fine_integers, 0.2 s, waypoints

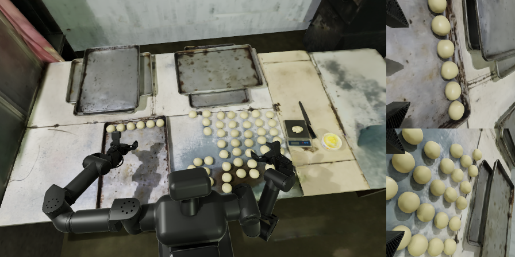R 378 -438 139, 76 31 -57, 38 -92 0, 108. L 506 357 122, 73 -12 -67, -17 -99 0, 108. Camera -122 -14 1347, 48 -3 -88, -9 -100 -1
37823,-43836,13912,-25832,-5178,-13538,10800,50579,35737,12237,28006,-2404,12473,10800

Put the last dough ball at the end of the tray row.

37823,-43836,13912,-25832,-5178,-13538,10800,50478,35446,12237,27969,-2398,12415,10800
